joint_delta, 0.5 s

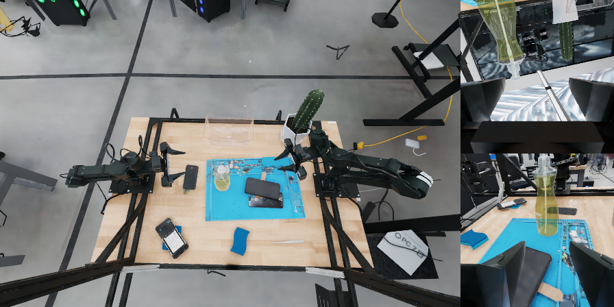R joints -42 54 11 16 -54 -17, 51 -189 165, -27 93 -25, 96 25 -10, 43. L joints 7 0 0 0 -3 9, 35 220 192, 16 -99 0, 97 16 16, 80. Camera -247 24 929, 41 0 -91, 2 -100 1

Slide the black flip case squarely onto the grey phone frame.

R506699680211442123499
